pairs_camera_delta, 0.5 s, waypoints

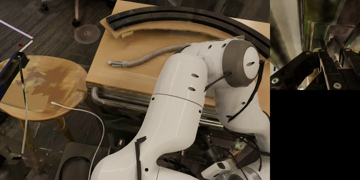R 218 126 975, -40 -76 51, 7 53 85, 19. Camera 794, 0 -52 -85

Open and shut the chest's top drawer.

position x=+0 y=+1 z=+2 rotation rx=-0.3 ry=+0.1 rz=+0.2 grip=-1
